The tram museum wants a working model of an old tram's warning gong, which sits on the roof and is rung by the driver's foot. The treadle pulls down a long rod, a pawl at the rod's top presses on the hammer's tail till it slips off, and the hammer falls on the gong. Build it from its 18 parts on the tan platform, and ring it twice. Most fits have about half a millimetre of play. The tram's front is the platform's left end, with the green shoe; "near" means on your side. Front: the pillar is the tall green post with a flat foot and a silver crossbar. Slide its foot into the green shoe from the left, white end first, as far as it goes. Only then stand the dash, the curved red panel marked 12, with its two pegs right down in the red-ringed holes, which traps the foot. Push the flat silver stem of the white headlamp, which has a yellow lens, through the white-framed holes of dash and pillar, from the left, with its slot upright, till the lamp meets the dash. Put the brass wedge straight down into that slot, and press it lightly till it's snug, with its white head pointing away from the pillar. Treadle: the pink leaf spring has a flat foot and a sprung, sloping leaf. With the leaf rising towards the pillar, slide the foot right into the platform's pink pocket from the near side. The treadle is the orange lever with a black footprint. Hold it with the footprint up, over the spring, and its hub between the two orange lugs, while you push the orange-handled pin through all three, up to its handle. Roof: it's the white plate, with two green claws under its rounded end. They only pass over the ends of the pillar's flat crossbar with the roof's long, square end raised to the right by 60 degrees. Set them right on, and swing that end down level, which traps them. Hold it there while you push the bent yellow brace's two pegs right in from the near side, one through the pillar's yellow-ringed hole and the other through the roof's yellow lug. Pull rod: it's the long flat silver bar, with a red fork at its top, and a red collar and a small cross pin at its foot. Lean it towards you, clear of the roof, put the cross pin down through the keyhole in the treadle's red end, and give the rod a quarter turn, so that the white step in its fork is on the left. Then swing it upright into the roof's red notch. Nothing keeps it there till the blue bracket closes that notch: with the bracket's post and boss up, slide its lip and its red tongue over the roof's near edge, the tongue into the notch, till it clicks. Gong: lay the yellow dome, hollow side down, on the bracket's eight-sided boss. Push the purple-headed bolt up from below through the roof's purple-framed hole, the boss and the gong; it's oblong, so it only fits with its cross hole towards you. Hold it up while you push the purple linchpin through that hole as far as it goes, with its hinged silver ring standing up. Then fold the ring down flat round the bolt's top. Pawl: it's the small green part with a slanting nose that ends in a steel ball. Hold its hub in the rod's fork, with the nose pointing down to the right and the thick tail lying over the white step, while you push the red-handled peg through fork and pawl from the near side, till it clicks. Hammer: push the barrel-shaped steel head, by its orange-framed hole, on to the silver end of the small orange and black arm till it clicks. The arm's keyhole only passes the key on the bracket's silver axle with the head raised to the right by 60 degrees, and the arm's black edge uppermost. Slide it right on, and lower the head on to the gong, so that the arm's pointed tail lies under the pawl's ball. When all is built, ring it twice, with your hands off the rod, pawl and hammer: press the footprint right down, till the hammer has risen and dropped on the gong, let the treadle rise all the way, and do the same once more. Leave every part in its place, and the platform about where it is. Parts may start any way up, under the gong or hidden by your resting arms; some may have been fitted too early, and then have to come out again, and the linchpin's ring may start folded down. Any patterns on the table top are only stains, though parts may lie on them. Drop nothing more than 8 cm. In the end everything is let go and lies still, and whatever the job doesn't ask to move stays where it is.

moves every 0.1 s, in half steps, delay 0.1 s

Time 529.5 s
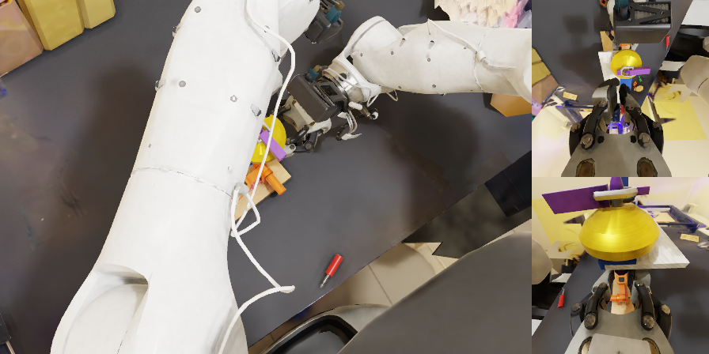C575 R497710313422510438438502578033e590649316 L497674319497600499561500421000e481606244

R501504498
R503506500
R503506500
R503504500
R516502509
R527500518
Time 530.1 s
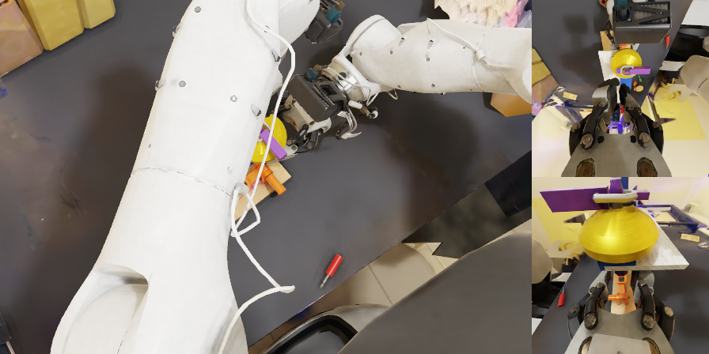C575 R498711313423510437437502578035e590649316 L497674319497600499561500421000e481606244

R528498526
R517500518
R512498514
R516498512
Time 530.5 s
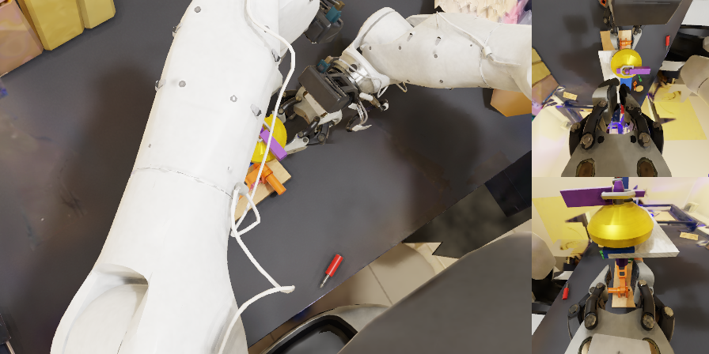C575 R501710316423510437437502578035e591649316 L497674319497600499561500421000e481606244

R515500514
R513498512
R513498512
R513500512
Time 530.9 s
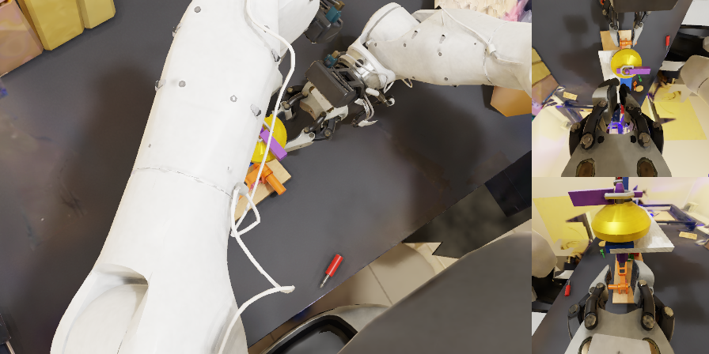C575 R504710318423510437437502578035e592649316 L497674319497600499561500421000e481606244

R513500512
R510500507
R505502504
hold
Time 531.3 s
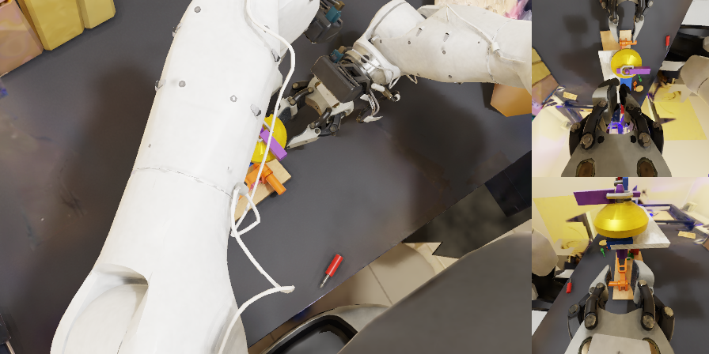C575 R506710319423510438437502578035e593648316 L497674319497600499561500421000e480605244

hold
hold
R525500486504500498490 L473510500506490499500
R550502470508498496490 L444520498511480498500
R563498462508498496493 L422522494511478498500
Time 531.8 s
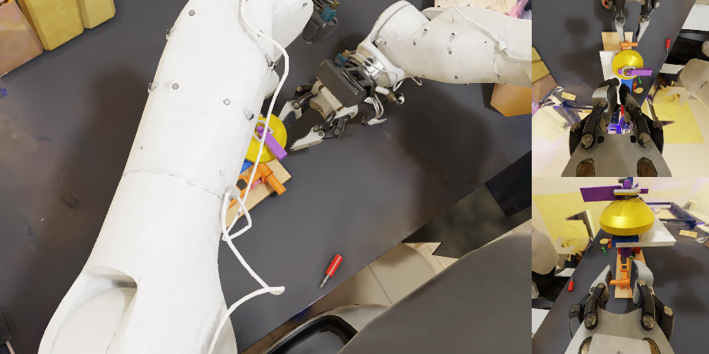C575 R511711316423514437437501578027e597646316 L492676320499600503567503426000e477603242

R537494478 L452514494506488499500
R537494478505498496500 L454516495506486499500
R550498467509496494500 L444522498510482497500
R562496461509496494500 L424526495510478497500
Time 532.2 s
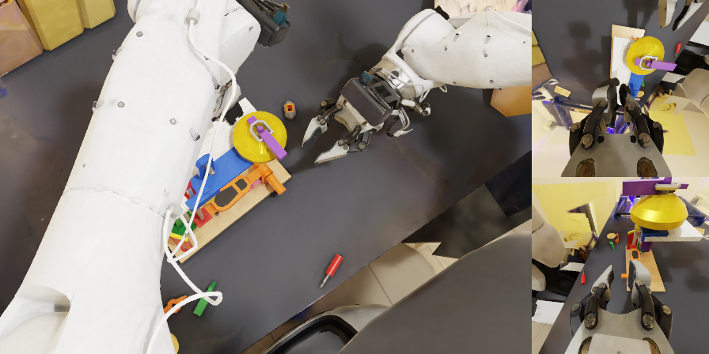C575 R520711310425520437435499576025e607641315 L481680319500600509576506435000e468600238

R535494476 L455518494504486498500
R525494476507498498500e525474494 L457518490506486499500
R532498467509496494500e534468488 L444524491510482497500
R540498460510496493500 L426526485510478497500
